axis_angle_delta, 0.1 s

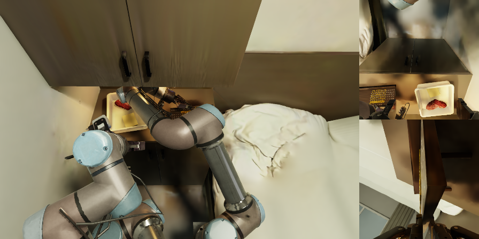R 672 -127 127, -17 -86 -47, 90 6 -43, 12. L 263 135 424, 48 2 -88, -2 100 1, 88. Camera -87 -41 1088, 57 -2 -82, -2 -100 2

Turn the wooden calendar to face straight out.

right position: 0.0 0.0 0.0; rotation: -0.33 -0.78 -0.53 0.2; gripper: 0.0
